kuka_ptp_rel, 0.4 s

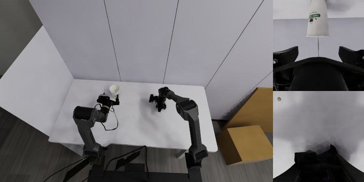R joints 24 129 -90 -1 52 -54, 394 -122 14, 1 2 -100, 98 -21 1, 37. L joints -7 102 -24 1 -60 0, 403 260 156, 96 -10 -27, 11 99 0, 99. Camera -190 27 1077, 57 4 -82, 4 -100 -2

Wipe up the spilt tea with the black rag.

R: PTP_REL {A1 -1.30, A2 0.17, A3 1.01, A4 0.45, A5 -1.06, A6 -1.38}
R: GRIP(33.8)
L: GRIP(99.8)
